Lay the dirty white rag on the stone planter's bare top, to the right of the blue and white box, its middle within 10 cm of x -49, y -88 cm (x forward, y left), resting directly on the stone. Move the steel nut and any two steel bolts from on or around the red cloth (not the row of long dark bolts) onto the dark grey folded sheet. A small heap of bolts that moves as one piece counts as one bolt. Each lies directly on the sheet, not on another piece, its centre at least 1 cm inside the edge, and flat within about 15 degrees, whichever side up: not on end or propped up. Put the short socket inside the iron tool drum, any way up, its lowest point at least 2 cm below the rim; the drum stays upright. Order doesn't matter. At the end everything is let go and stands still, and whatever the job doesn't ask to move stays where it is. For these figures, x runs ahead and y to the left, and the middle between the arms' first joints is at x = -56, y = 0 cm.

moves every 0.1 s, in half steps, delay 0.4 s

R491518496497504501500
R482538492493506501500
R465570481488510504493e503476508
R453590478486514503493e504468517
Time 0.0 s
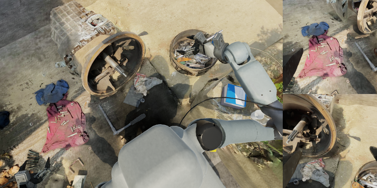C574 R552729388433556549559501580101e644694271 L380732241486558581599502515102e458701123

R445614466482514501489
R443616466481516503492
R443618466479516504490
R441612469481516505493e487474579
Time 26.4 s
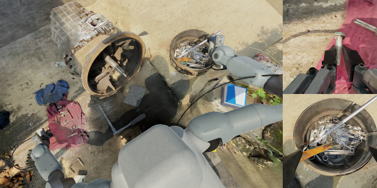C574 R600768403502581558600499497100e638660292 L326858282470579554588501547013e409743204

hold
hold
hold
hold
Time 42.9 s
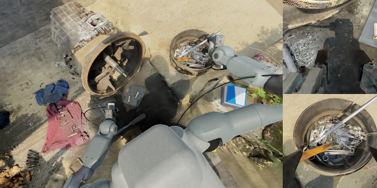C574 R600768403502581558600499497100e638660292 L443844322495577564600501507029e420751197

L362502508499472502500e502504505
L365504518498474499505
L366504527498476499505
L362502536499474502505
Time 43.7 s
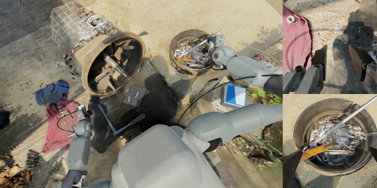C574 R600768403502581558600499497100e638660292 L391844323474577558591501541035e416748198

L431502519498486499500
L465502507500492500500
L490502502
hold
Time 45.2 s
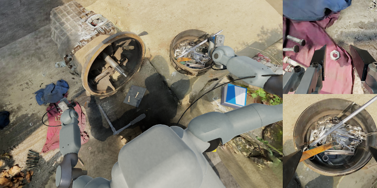C574 R600768403502581558600499497100e638660292 L364846333463577552582501558036e416748217

L496536494
L493524495
L496516498
L497506501500502500465
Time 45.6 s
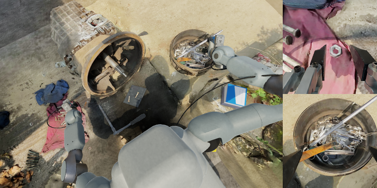C574 R600768403502581558600499497100e638660292 L365856332460578549578501562036e420750222

L498502499500502500465
L496498498499500502476
L496498500499500502480
L497498501499500502480
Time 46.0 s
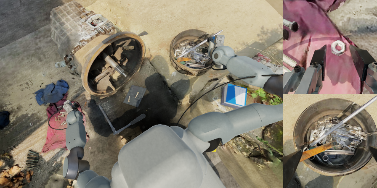C574 R600768403502581558600499497100e638660292 L365860331461578549578500562025e422751224

L499498502500500500480
hold
hold
hold
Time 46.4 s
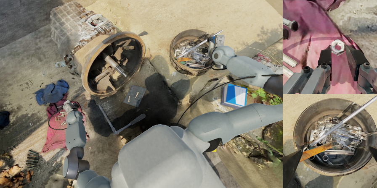C574 R600768403502581558600499497100e638660292 L364860331460578548578501563021e421751224

hold
L501474503
L506452502
L530424500502506501490
L561408495502510501490
L600434483506520502490
L627464477508530501490
L641494459504532500490
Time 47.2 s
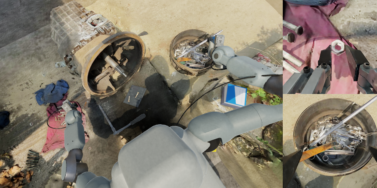C574 R600768403502581558600499497100e638660292 L365852330460578548578502562021e419750217

L637498457504530500490
L638496464504528500490
L638498464504528502490e517500442
L640498476504530502490e521504455
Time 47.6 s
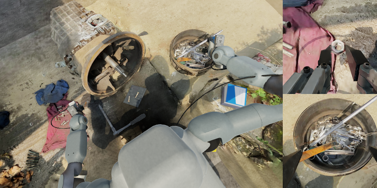C574 R600768403502581558600499497100e638660292 L386843324468576556587501548021e418750200

L641500483504530500490
L640498497504530500490
L638500505503530499490
L639500521503528499490
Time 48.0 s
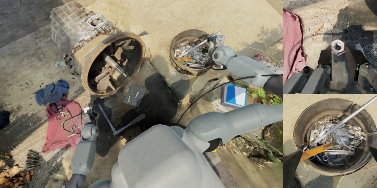C574 R600768403502581558600499497100e638660292 L413843318479574564595502530021e420749189

L636500528503528499490e533528525
L630500541503528499490e539532538
L624504545500526500490
L621510548500526500490
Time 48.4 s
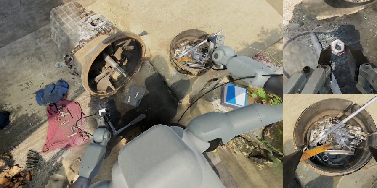C574 R600768403502581558600499497100e638660292 L440843319492573568600501510021e424752189

L619510552502526501490
L601538544497522503490
L588564539492518503490
L549572523490510504490
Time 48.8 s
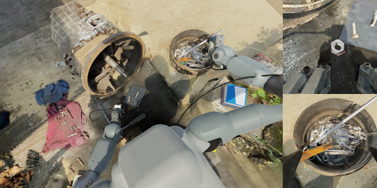C574 R600768403502581558600499497100e638660292 L467843329507571570599500490021e431757198

L520570510488504504490
L501558503490500504490
L499544502494500504490
L498530499
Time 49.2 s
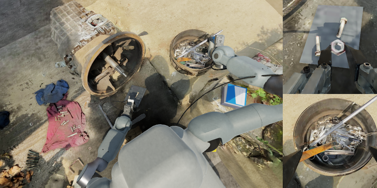C574 R600768403502581558600499497100e638660292 L486852337515574566597501477021e437761212

L498522499497500501490
L500510500497500501514
L502502501500500500514
L500500500500500500512
